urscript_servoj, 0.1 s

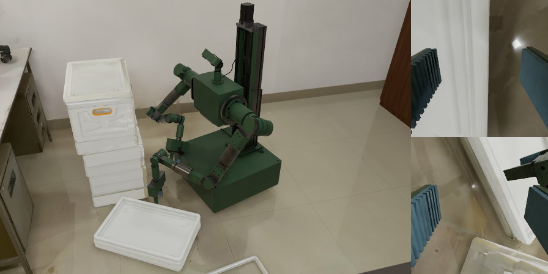R joints 128 -70 -156 -129 24 87 -23, 346 -62 262, 46 45 -76, 82 11 56, 58. L joints -115 -103 149 -76 -16 99 -13, 514 40 145, -1 0 -100, -75 -66 0, 55. Torso joints 173. Base. Head -9 49. Camera 1105 1530 1666, -43 -70 -56, -85 53 0
servoj([2.2424, -1.2218, -2.7172, -2.2577, 0.4128, 1.5198, -0.3968]) # right
rq_move(82) # right
servoj([-2.0112, -1.7896, 2.6063, -1.3226, -0.2785, 1.7328, -0.2189]) # left
rq_move(90) # left
set_torso([0.173])
set_base([0.000, 0.000, 0.0000])
set_head([-0.1488, 0.8514])

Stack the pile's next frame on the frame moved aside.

servoj([2.2424, -1.2218, -2.7172, -2.2568, 0.4128, 1.5179, -0.3968]) # right
rq_move(85) # right
servoj([-2.0088, -1.7897, 2.6063, -1.3061, -0.2750, 1.7142, -0.2178]) # left
rq_move(92) # left
set_head([-0.1475, 0.8490])
